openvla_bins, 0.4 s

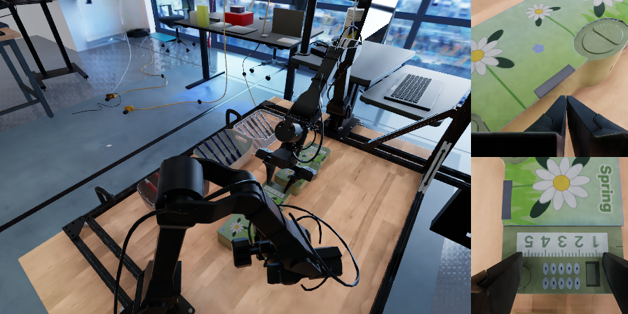R 129 88 790, -31 92 24, -79 -39 47, 56. L 75 212 670, -15 -2 99, 98 -12 15, 0. Camera 629, 0 -77 -64

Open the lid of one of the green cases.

129 129 130 128 128 128 179 124 125 129 128 128 128 0
